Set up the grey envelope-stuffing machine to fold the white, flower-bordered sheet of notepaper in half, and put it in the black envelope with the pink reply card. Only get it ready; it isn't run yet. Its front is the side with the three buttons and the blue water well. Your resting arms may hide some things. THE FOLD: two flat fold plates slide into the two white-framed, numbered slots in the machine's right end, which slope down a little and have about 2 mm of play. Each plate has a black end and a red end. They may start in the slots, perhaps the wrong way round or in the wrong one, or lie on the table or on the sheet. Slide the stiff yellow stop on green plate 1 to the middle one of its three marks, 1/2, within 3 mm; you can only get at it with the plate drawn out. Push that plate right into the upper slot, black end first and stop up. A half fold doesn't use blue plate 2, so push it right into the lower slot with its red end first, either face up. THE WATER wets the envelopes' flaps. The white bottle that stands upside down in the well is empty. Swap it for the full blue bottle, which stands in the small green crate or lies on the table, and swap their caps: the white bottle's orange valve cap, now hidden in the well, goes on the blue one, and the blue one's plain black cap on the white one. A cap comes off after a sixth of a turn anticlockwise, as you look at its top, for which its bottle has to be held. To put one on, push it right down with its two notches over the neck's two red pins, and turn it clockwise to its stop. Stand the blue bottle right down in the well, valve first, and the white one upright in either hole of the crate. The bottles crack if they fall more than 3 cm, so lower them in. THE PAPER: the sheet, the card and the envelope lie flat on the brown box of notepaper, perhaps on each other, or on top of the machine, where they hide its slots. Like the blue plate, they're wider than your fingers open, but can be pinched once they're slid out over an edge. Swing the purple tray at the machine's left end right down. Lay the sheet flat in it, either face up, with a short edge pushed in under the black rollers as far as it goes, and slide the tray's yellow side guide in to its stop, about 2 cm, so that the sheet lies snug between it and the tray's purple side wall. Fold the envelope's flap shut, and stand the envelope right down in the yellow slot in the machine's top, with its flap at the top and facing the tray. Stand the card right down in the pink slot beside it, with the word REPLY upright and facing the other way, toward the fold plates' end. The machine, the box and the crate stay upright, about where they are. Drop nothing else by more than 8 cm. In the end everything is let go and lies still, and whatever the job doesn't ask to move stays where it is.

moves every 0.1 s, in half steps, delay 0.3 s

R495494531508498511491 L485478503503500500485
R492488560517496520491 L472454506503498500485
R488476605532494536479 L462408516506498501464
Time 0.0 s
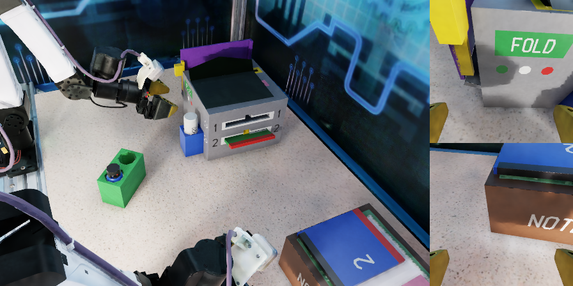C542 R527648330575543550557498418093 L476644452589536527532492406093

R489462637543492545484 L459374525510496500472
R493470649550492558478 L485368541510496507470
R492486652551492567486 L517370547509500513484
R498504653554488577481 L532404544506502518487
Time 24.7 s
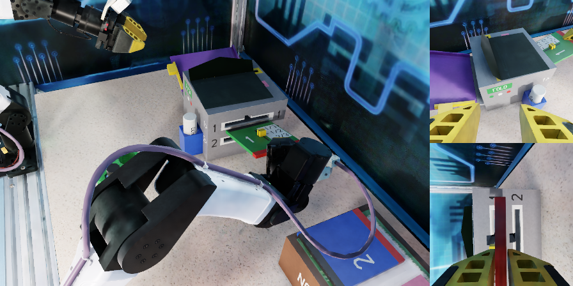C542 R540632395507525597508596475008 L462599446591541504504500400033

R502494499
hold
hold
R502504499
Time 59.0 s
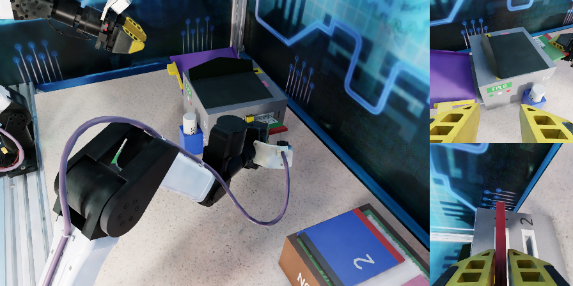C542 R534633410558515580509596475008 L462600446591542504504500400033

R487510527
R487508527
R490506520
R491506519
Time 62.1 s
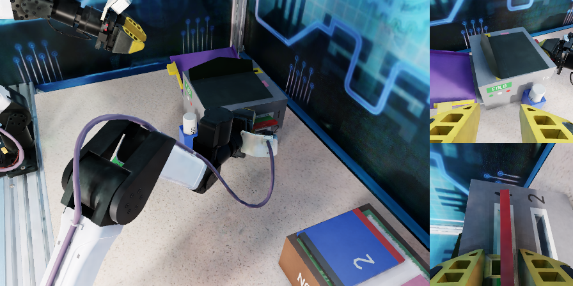C542 R528635420555515582508597477028 L462600446591542504504500400033

R514502492496506498500
R514502492496506498500
R520498480496506498500
R524492468495506496500
R528488457495506496500
R531482448495506496500
R537478428495508496500
R548470413495512496500
R560458402496516495500
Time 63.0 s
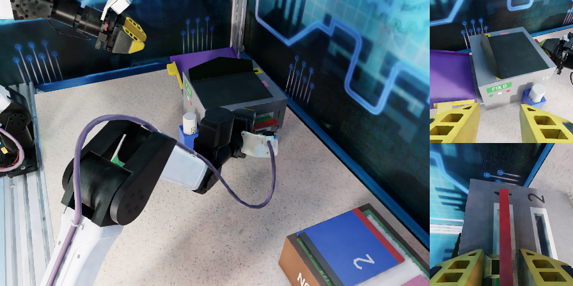C542 R527636420553515584508597478028 L462600446591542504504500400033

R574448394498520491500
R576428394490532503513
R570412402481540514513
R579404378468552534526
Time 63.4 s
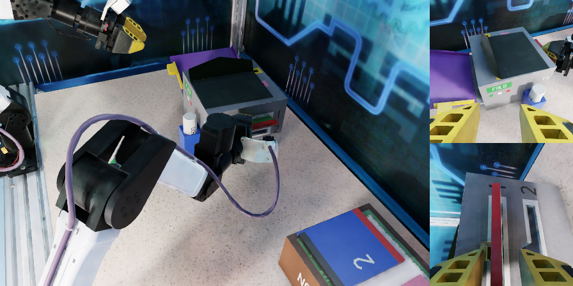C542 R527635414549517586507597477028 L462600446591542504504500400033

R595408349458564548519
R607442308454574556525
R610490268449578559516
R591546245446576562520
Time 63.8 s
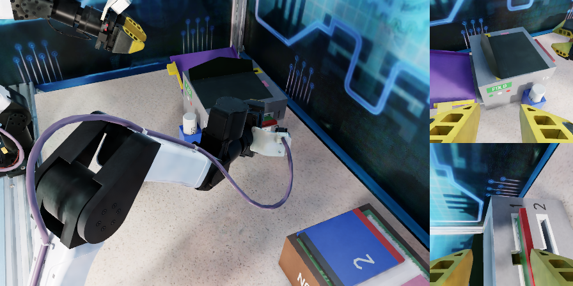C542 R532618408552526581496596472059 L462600446591542504504500400033

R569570242446570562512
R544568245451562555512
R528550247457558549506
R516536251464554542500
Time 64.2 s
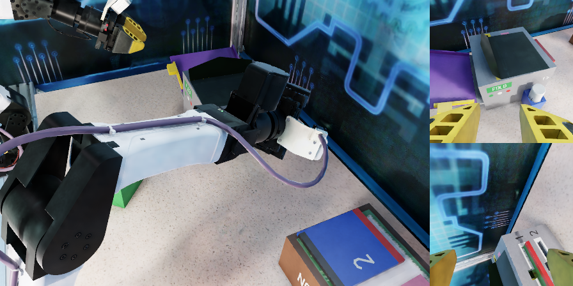C542 R546614383561551561464586464085 L462600446591542504504500400033

R504536254467550536500
R494540279472542533500
R482552303472536533500
R476548356475526526500
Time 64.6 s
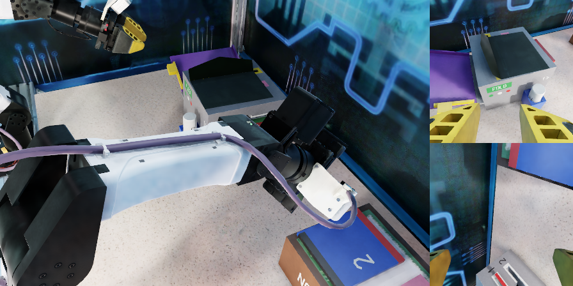C542 R552619355560569541441572464090 L462600446591542504504500400033

R472540397477520519500
R470528422478514514500
R472520428480512510500
R475516429480514510500
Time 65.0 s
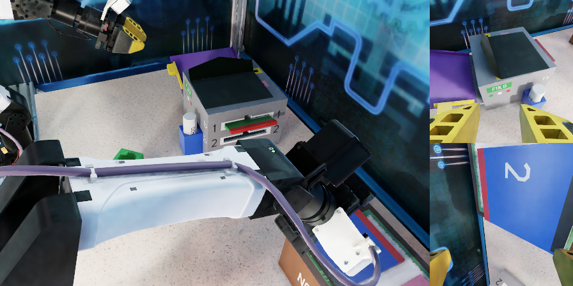C542 R554622338556576533431565469090 L462600446591542504504500400033

R477516428480514510500
R481512437480512507500
R490510445484512505500
R495512459485510503500
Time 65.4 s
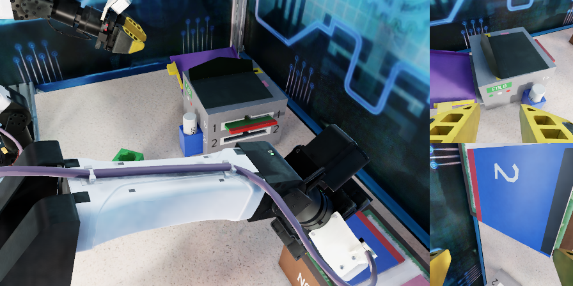C542 R551623337554578532429563468090 L462600446591542504504500400033

R498512477490506503500
R500508490494504502500
R502504496
hold
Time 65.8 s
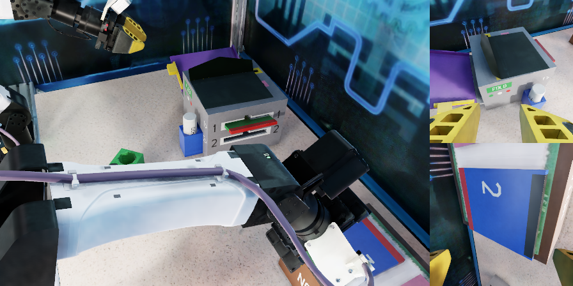C542 R549624331554581525427559467090 L462600446591542504504500400033

R504502502
R502502503
R502502503
R502502503
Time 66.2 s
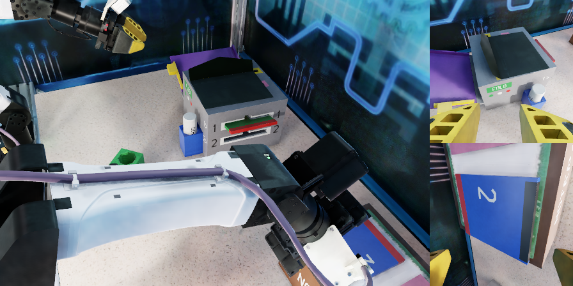C542 R549624330554581523426559466090 L462600446591542504504500400033

R502502503
R502502503
R502502503
R502502503
hold
R501524502
R501546502
R500566503
R502570503
R509564506505500494500
R513564508505500494500
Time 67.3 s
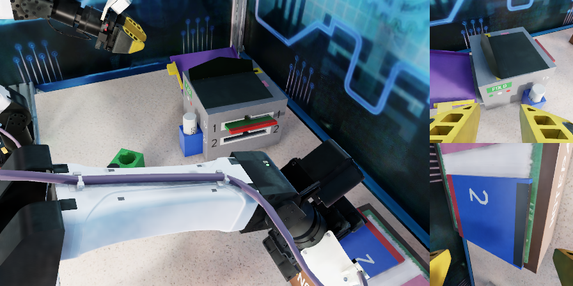C542 R548631329552583522425556466090 L462600446591542504504500400033

R513554508505498494500
R513548508504498495500
R510544507
R508542507
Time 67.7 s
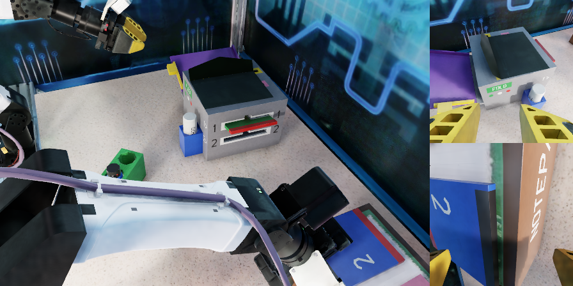C542 R547641328552582522425557466090 L462600446591542504504500400033

R506532505
R504528505
R500528503
R500528503
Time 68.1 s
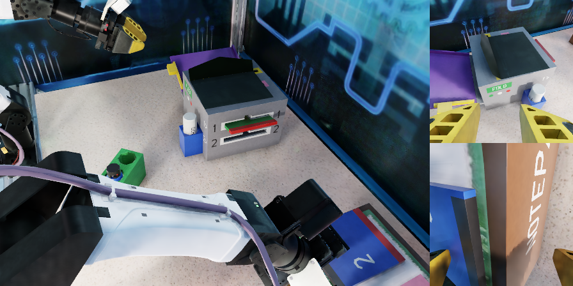C542 R547644329555580524427560467090 L462600446591542504504500400033

R486528495
R473528490
R461528484499498506500
R445526476497498510500
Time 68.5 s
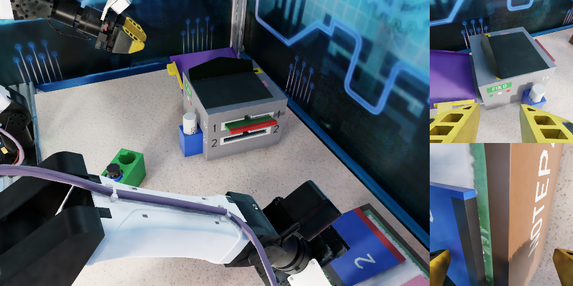C542 R548644329556579524428561467090 L462600446591542504504500400033

R436524473497498512500
R432524471496498515500
R432524471495498516500
R430522472495498516500
